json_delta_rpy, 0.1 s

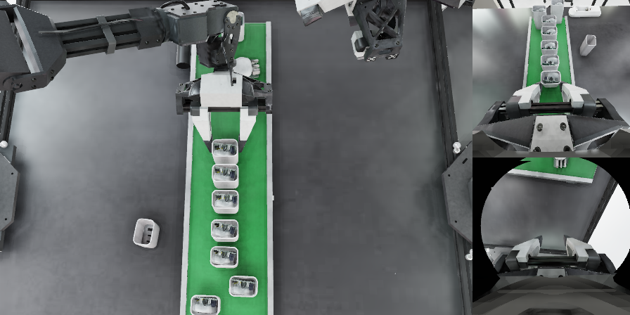R 234 -204 153, 0 0 -100, 99 13 0, 55. L 82 8 67, -70 0 -72, 0 100 0, 42. Camera -155 -24 817, 28 2 -96, 0 -100 -2

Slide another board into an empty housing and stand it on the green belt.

{"right": {"position": {"x": 0.1, "y": 0.2, "z": 0.4}, "rotation": {"roll": 0.2, "pitch": -0.1, "yaw": 0.1}, "grip": 0.89}, "left": {"position": {"x": 0.4, "y": -0.5, "z": 1.7}, "grip": 0.92}}
